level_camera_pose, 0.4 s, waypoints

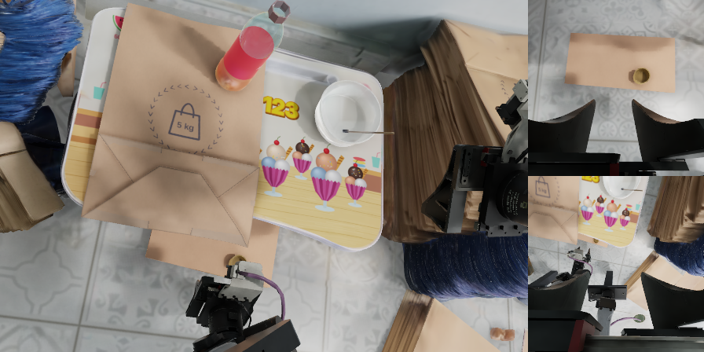R 457 546 165, -3 88 48, 100 -1 9, 87. L 257 1002 97, 6 57 82, 99 5 -11, 60. Camera 1104, 32 90 29, 94 -33 0
R614636291497588548600499509087 L564751274506557582599505489060

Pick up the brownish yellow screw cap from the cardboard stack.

L577759278505551586600503492060
